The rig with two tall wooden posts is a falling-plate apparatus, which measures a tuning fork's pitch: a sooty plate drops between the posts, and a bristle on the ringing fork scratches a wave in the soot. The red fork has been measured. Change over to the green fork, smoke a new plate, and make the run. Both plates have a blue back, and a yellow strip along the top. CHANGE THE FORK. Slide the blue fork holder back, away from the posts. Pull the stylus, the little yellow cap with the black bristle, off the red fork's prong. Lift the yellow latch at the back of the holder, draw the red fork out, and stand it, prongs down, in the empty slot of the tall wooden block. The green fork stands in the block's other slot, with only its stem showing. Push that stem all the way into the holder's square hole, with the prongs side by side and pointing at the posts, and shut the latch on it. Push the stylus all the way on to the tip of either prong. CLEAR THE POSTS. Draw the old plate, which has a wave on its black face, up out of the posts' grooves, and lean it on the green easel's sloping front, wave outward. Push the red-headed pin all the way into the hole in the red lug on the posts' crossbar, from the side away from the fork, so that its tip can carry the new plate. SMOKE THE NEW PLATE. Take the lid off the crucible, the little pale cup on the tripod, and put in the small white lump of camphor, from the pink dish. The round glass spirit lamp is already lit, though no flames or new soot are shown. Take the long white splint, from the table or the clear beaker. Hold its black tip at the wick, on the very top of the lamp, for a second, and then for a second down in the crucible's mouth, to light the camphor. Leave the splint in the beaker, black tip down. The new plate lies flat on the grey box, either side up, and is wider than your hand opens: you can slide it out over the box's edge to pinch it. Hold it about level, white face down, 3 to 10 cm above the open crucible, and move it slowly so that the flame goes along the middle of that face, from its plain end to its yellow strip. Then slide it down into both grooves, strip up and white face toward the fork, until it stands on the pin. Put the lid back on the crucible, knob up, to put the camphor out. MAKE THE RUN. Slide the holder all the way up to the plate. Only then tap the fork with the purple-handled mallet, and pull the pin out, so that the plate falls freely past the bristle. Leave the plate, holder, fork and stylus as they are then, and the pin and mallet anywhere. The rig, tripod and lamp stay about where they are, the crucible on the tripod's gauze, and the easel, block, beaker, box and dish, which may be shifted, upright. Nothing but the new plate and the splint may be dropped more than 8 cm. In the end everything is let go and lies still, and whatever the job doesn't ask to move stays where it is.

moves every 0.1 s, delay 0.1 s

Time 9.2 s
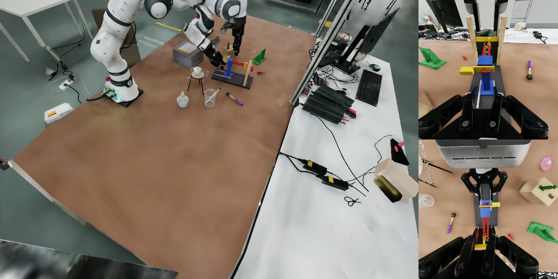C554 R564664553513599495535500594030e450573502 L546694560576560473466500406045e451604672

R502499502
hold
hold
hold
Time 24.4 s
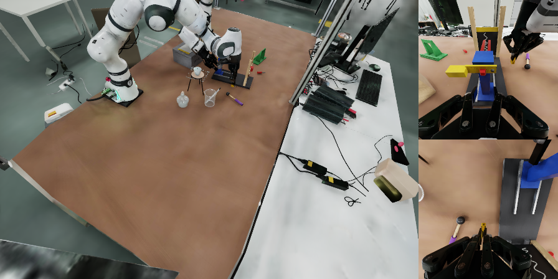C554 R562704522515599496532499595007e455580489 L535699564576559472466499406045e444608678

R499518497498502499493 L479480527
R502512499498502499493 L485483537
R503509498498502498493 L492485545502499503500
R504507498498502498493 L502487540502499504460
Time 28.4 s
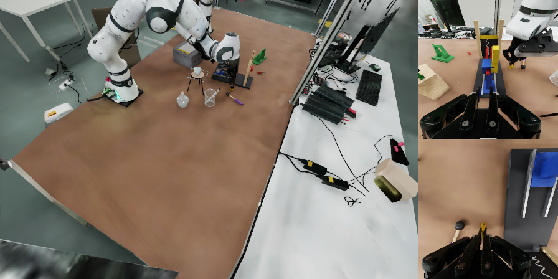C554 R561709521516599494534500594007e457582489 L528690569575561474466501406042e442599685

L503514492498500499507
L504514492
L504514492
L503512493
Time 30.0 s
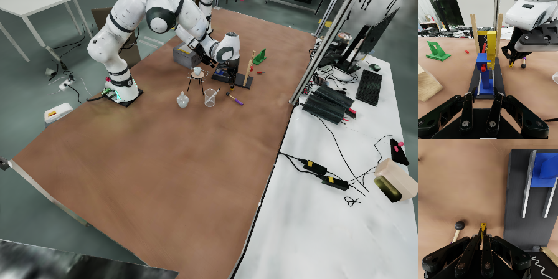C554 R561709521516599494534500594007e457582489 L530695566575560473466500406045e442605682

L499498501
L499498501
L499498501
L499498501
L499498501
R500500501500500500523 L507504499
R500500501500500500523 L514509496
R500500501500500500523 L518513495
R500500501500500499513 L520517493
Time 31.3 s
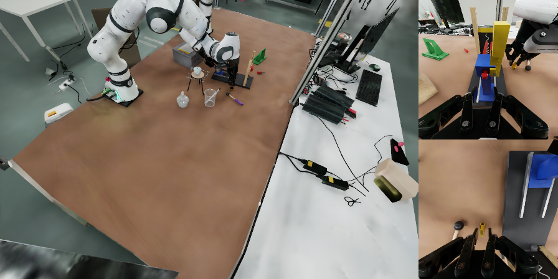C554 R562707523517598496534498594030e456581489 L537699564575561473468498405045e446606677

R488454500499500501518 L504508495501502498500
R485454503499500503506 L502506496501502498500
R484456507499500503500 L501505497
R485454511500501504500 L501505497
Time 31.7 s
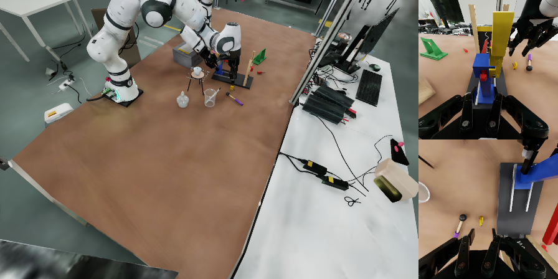C554 R562694525517598495533499594048e451575489 L538700564575561473467499405045e447607675

R485452516500501504500 L501505498
R485451520500501505500 L501504498
R486452522500501505500 L502503498
R488454526501501505500 L501501499
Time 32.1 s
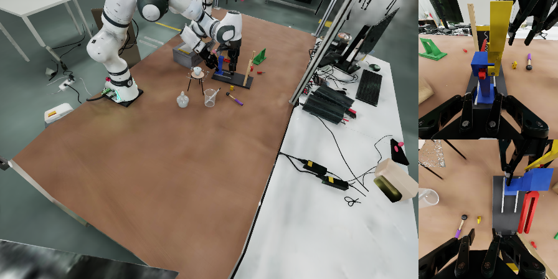C554 R558681531513599496533499594048e448570490 L538702563575560473466499406045e446609675

R489457529501501505500
R490460531501501505500
R489465536501501506500
R489469539501501506500
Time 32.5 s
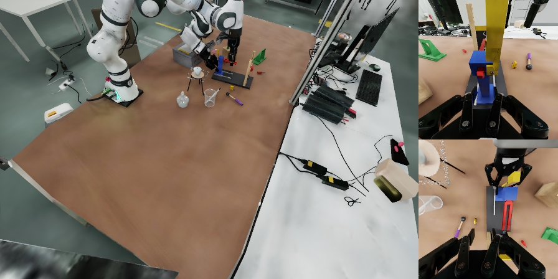C554 R556671540509600497533500594048e446568493 L538702563575560473466500406045e446610675

R490474539501501506500
R493480531501501505500
R495492527501502504500
R497502522501503504500
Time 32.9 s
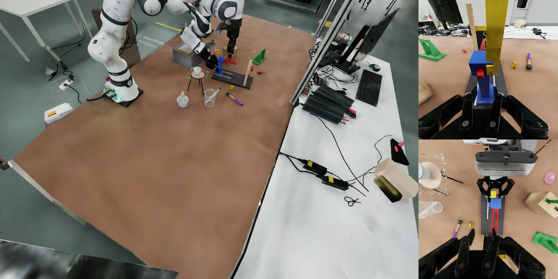C554 R553664550505600498531501595048e446568496 L538702563575560473466500406045e446610675

R497509521502504504500
R498511519502504504500
R499509518502504503500
R500506516501504503500
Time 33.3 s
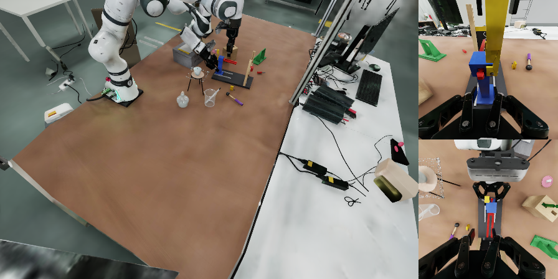C554 R551668554503600498531501595048e447569498 L538702563576560473466500406045e446610675

R500503515501504502500
R499502515501504502500
R499502514501504502500
R499501512501504502500
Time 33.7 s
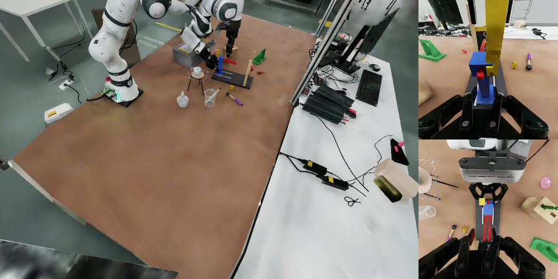C554 R551669556502600499531500595048e448571499 L538702563576560473466500406045e446610675

R500500510500503502500
R500499508500503502500
R500498507500503502500
R501498507500504501500
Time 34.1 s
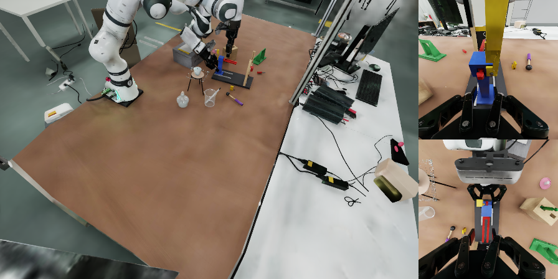C554 R551670557501600499531500595048e449572499 L538701563575560472466500406045e446609675

R501497506500504501500
R500498506500503501500
R500499504 L501501502
L501501502
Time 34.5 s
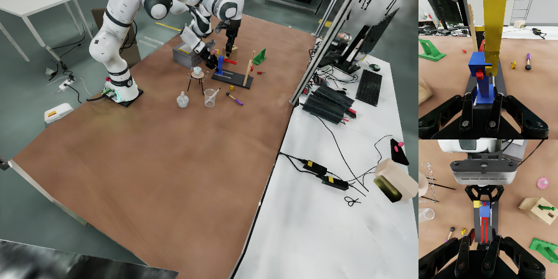C554 R551669559500600499533501594048e449572500 L538701563575560472466500406045e446609675

L501501502
R501501498 L501501502
L501501502
L501501502
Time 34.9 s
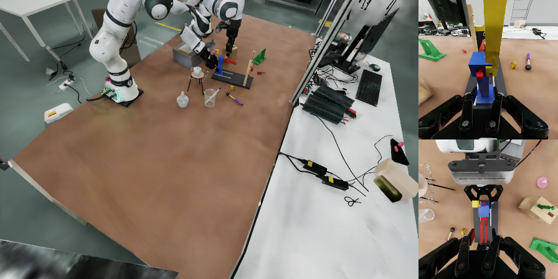C554 R551670559500600499534501594048e450573501 L538701563575560473466500406045e446609675

hold
hold
hold
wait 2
R500510499500501500500 L499500500500500500460
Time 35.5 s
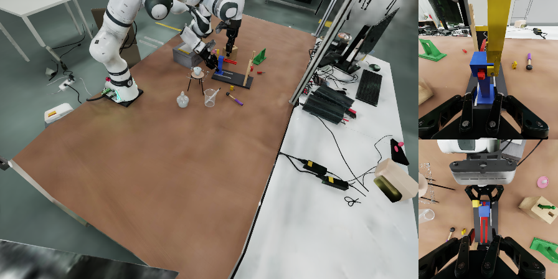C554 R551670559500600499534501594048e450573501 L538702563575560473466500406045e446609675

R500519499 L499500500500500500460
R500525498501502500500 L499500500500500500460
R501525499501502499500 L500500500500500500470
R501523499 L500500500500500500477
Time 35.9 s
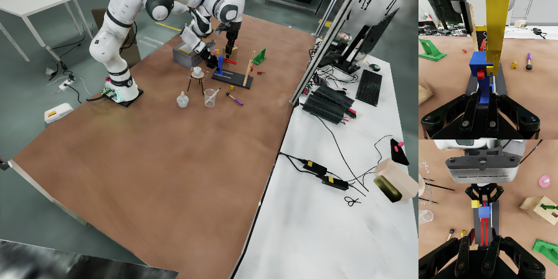C554 R551675559498600500536501593048e451575500 L538702563575560473466500406023e446609675

R501519499 L500500500500500500477
R500516499 L500500500500500500477
R501513499
R501512499
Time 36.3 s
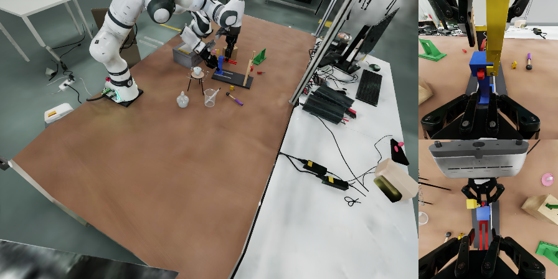C554 R551679559498600501536500593048e452576500 L538702563575560473466500406023e446609675

R501511498
R501511498499500497500
R501511497499500497500
R501509497498500497500
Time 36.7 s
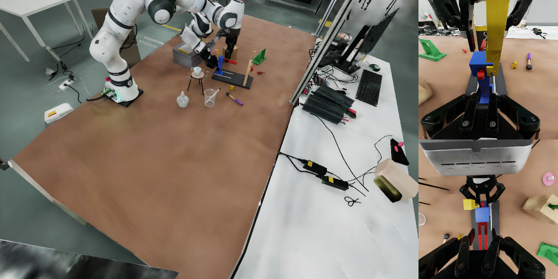C554 R551681559498600501537500593048e453577500 L538702563575560473466500406023e446609675

R502507497498500497500
R502504498498500497500
R503503498498500497500
R503503497498500497500
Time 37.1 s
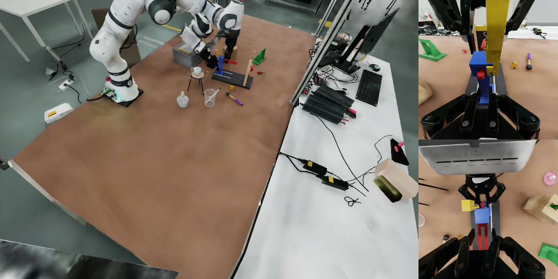C554 R550682559497600501537500593048e453577501 L538702563575560473466500406023e446609675

R503503497498499497500
R502503497
R501502498
R500501498
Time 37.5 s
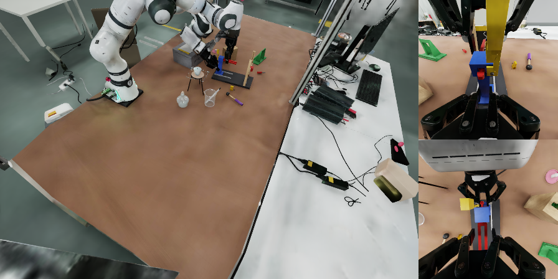C554 R551683559500600500536500593048e453577501 L538702563575560473466500406023e446609675

hold
hold
hold
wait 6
R499499499500500500460
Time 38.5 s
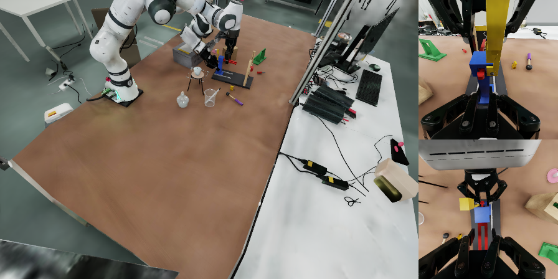C554 R551683558500600499536501593048e453577501 L538702563575560473466500406023e446609675

R499499499500500500460
R499499499500500500460
R499499499500500500468
R499499500500500500477
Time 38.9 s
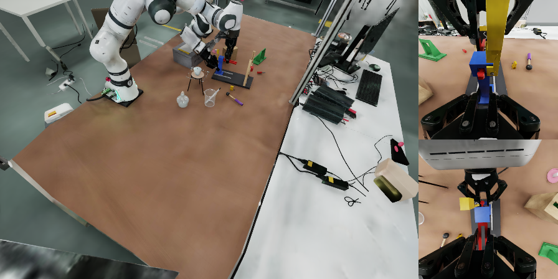C554 R551683558500600499536501593023e453577501 L538702563575560473466500406023e446609675

R499499500500500500477
R499499500500500500477
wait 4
R500499500500499499490
R501498500
R503498500500498498490
R504498500499497497490
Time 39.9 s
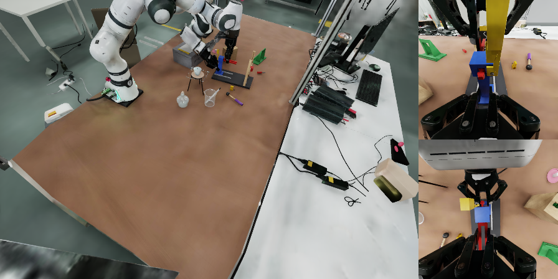C554 R551683558501600499536500593023e453577501 L538702563575560473466500406023e446609675

R508498498499498498490
R512499497
R515499495
R519499494
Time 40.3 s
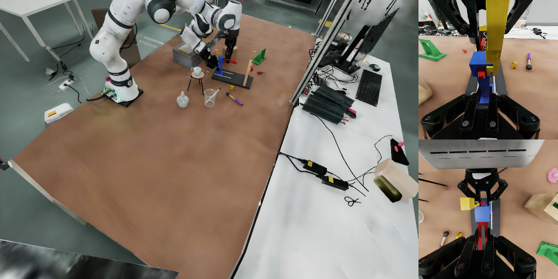C554 R552683558502600499535500594023e452577501 L538702563575560473466500406023e446609675

R523499492
R527499491
R530499490
R531500490
R529501491
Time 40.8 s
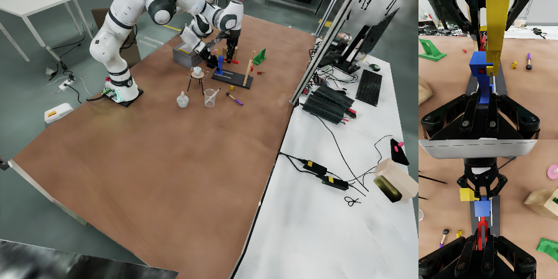C554 R555682557503600499536500593023e453578500 L538702563575560473466500406023e446609675

R528501492
R526502493
R524503493500497500490
R522505495500497501490
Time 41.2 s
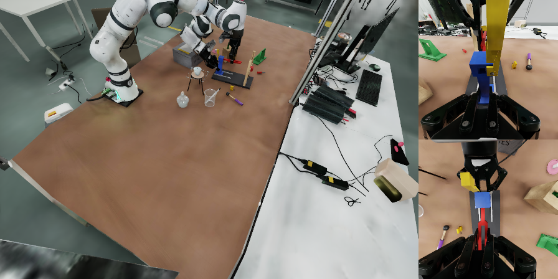C554 R560681555504600499536499593023e455580500 L538702563575560473466500406023e446609675

R520506496500497501490
R516507498499497502490
R513508500499497502490
R510509503500497502490
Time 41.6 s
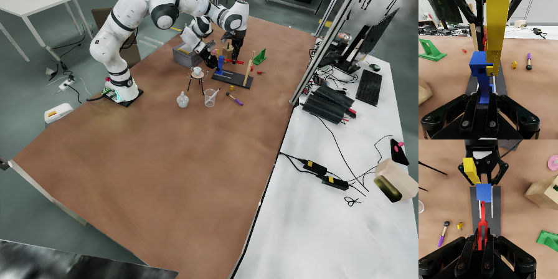C554 R563680553504600499536500593023e456582500 L538702563575560473466500406023e446609675

R509509505500497501490
R508509505
R507508505
R508506505
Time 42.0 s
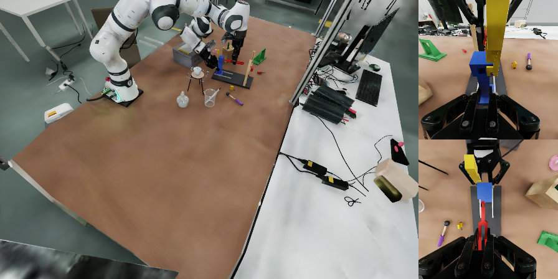C554 R562683553503600499534500594023e457584501 L538702563575560473466500406023e446609675

R510502503
R511496501
R509492499
R505492498
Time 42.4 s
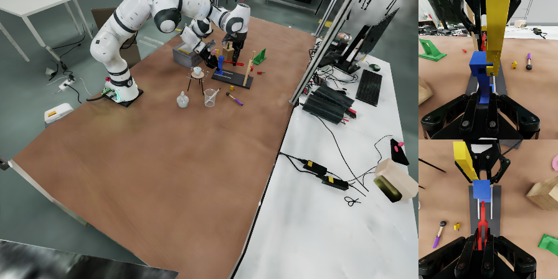C554 R565684554503600499534500594023e458586502 L538702563575560473466500406023e446609675

R501495499
R498498500
R497500500
R496500500
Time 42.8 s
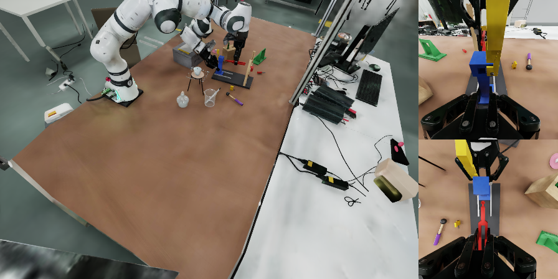C554 R566683554503600499534500594023e458586502 L538702563575560473466500406023e446609675

R497500500
R497500499
R497500499
R497500499
R497500499
R498499499
R499498499
R499498499
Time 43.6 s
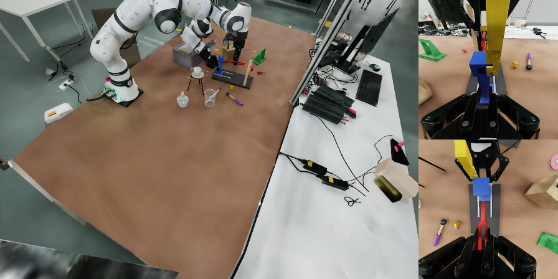C554 R565683554503600499533500594023e458586502 L538702563575560473466500406023e446609675

R499498499
R499498499
hold
hold
hold
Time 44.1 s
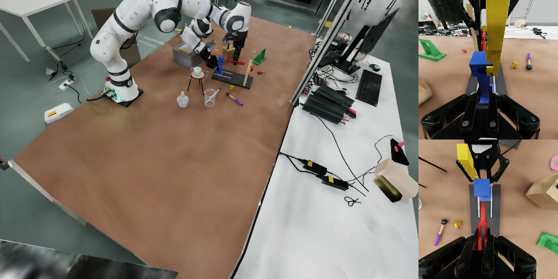C554 R565683554503600498533500594023e458586502 L538702563575560473466500406023e446609675

hold
hold
R501501502
R501500502
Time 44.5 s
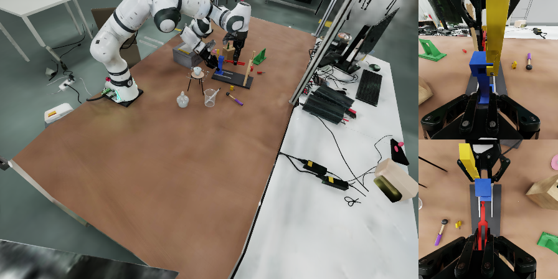C554 R565683553503600499533500594023e458586502 L538702563575560473466500406023e446609675

hold
hold
hold
R501488501 L500500500500500500523
R502476500 L500500500500500500523
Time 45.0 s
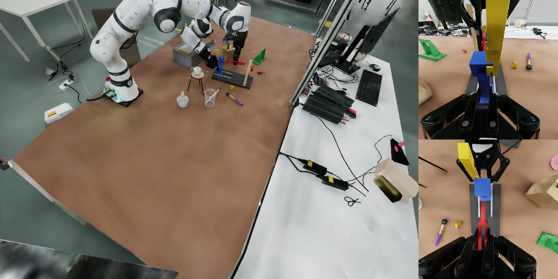C554 R565682554504600499534500594023e458585502 L538702563575560473466500406023e446609675

R496463500502502503490 L500500500500500500523
R489454501504504507490 L500500500500500500516
R485456501505504508490
R479458501508505511490 L493491503
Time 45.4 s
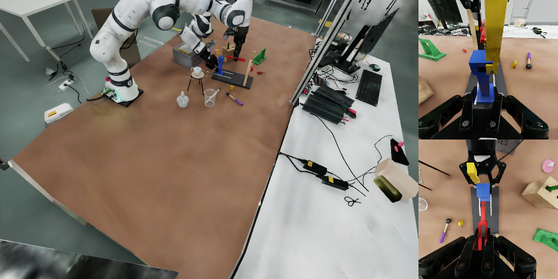C554 R564672553501600501536499593023e456582501 L538702563575560473466500406046e446609676

R473462502510506514490 L483484506
R474470502510506514490 L480481508
R471470502511507516490 L477471515500500499490
R467469503512508518490 L478463521500501499490
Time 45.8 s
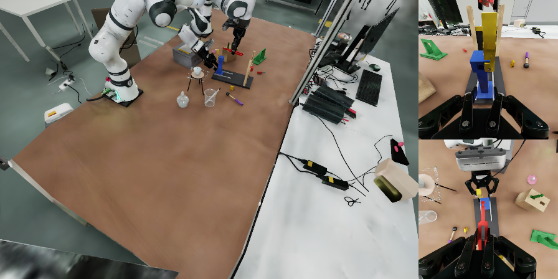C554 R556662553489599510543496590023e454578498 L533698564575561473466500406046e444606679

R467471504512508518490 L486458527500502499490
R470474504511507517490 L493455531
R473477504510507515490 L500456534501503500500
R479483504507505512490 L503466528
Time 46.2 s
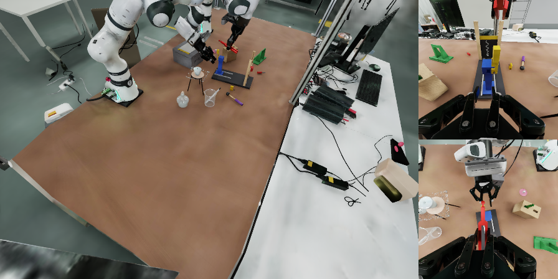C554 R546654553473594522552495585023e453576494 L529685572575560472465500406036e441598689

R480485504507505512490 L502465525501504501500
R477485505508505513490 L500462521500505501500
R475483505509505514490 L498456520500506501500
R480485503507504512490 L497463516500506501500
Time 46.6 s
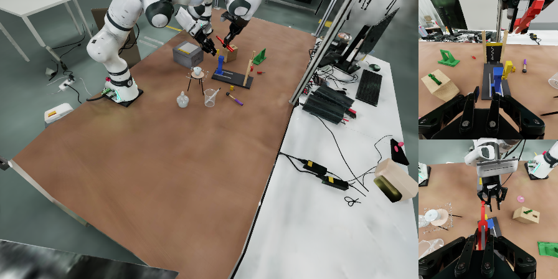C554 R540651554465589528557496582023e453576492 L530677579574560471464500407036e440591696

R479490502507504512490 L495461514500507501500
R477495504507505513490 L494459513500507501500
R474498505508505515490 L493452512500508500500
R478500504507504513490 L493459508499507500500
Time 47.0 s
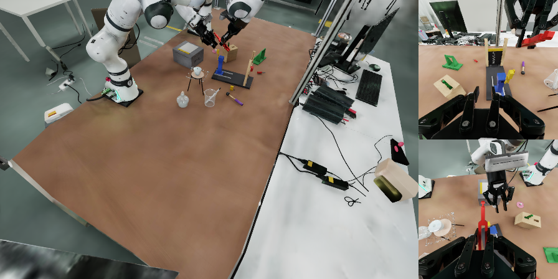C554 R534650554457584534561499579023e452576489 L529666584573561469460501408036e441584705

R486499503505502509490 L491458507499508501500
R492497504504501505490 L490456505500508501500
R496495505504500503490 L489450504500509501500
R497495506504500503490 L490458502500507501500
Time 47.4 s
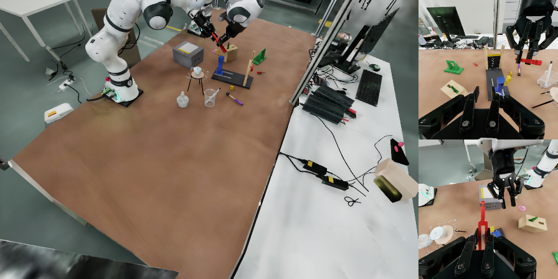C554 R531651554453581537562501578023e452576488 L528654586571561464455501411036e442578713

R498495505503500503490 L488457500500508501500
R498495504503500503490 L486455496500509501500
R499496503503500502490 L484449493500510501500
R501497502 L485456493499508501500
